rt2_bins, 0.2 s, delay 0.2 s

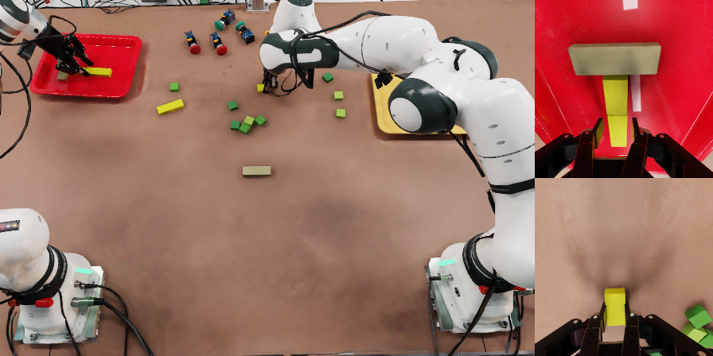R 602 -15 16, -2 24 -97, -100 -5 1, 27. L 688 582 28, -4 -44 -90, 100 -9 0, 44. Camera -179 -14 1016, 41 0 -91, -2 -100 -1

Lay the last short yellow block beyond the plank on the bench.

0 124 126 137 125 130 128 255 121 115 141 131 129 131 129
